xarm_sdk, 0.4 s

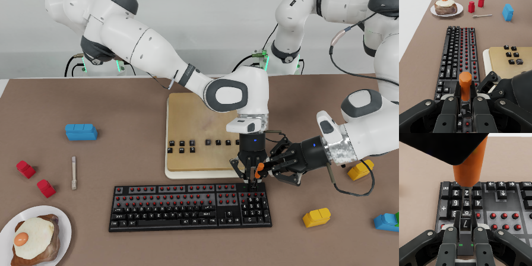R 676 155 67, 73 0 -68, 0 -100 0, 16. L 684 162 188, -1 -82 -57, -100 1 1, 14. Camera 1059 -31 876, -58 4 -81, 4 100 2
right.set_servo_cartesian([676.1, 154.7, 67.3, -179.9, -47.0, 0.0])
right.set_gripper_position(156)
left.set_servo_cartesian([684.2, 161.9, 187.7, 179.3, -55.4, -89.8])
left.set_gripper_position(131)

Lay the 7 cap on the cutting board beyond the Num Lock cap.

right.set_servo_cartesian([617.0, 113.3, 85.3, -179.8, -47.3, -0.5])
right.set_gripper_position(107)
left.set_servo_cartesian([689.2, 161.1, 187.5, 179.6, -55.5, -89.9])
left.set_gripper_position(0)
